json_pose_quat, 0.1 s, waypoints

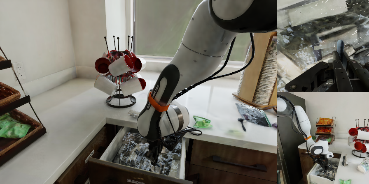R 478 -78 -97, 0 0 -100, -24 97 0, 11. Camera 83 363 467, 70 -61 -37, -65 -76 1
{"arm": {"position": [0.478, -0.078, -0.097], "rotation": [0.000, 0.123, -0.992, 0.000], "gripper": 0.011}}

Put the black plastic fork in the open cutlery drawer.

{"arm": {"position": [0.476, -0.079, -0.097], "rotation": [0.000, 0.123, -0.992, 0.001], "gripper": 0.032}}
